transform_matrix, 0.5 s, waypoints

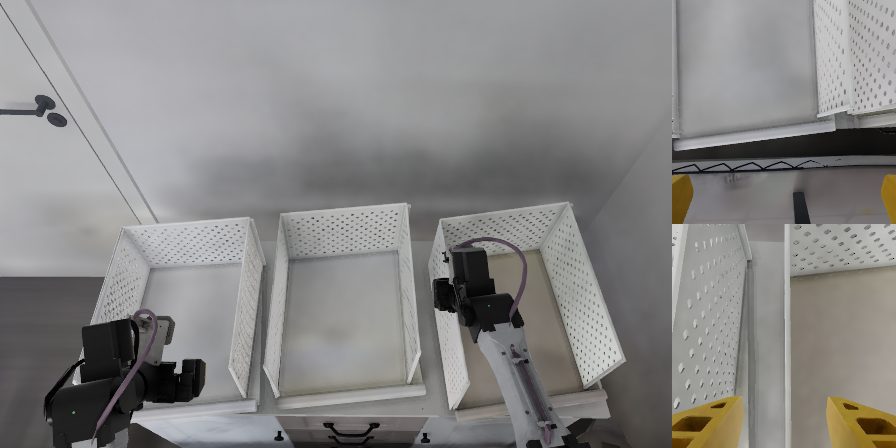R 481 -221 257, 60 0 -80, 4 -100 2, 41. L 271 319 354, 47 -2 -88, -2 -100 1, 94. Camera 18 -5 1155, 58 3 -82, 2 -100 -3
right matrix: 0.802 0.041 0.596 0.481 0.048 -0.999 0.005 -0.221 0.596 0.024 -0.803 0.257; gripper: 0.041
left matrix: 0.884 -0.018 0.468 0.271 -0.012 -1.000 -0.017 0.319 0.468 0.009 -0.884 0.354; gripper: 0.094

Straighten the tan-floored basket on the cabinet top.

right matrix: 0.802 0.040 0.596 0.480 0.049 -0.999 0.002 -0.221 0.596 0.027 -0.803 0.222; gripper: 0.028
